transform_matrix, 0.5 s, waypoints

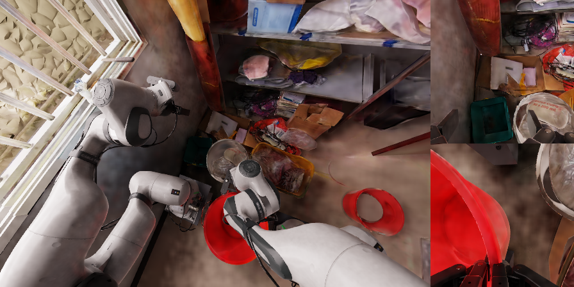R 79 -11 551, -25 -1 -97, 97 1 -25, 5. L 348 368 820, 47 1 -88, -3 -100 -3, 89. Camera 76 -5 1346, 28 27 -92, 34 -93 -17
right matrix: -0.012 0.967 -0.255 0.079 1.000 0.010 -0.010 -0.011 -0.007 -0.255 -0.967 0.551; gripper: 0.005
left matrix: 0.883 -0.035 0.468 0.348 -0.047 -0.999 0.014 0.368 0.467 -0.034 -0.884 0.820; gripper: 0.089

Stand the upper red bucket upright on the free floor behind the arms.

right matrix: -0.172 0.960 -0.222 -0.080 0.985 0.167 -0.039 -0.005 0.000 -0.225 -0.974 0.474; gripper: 0.000
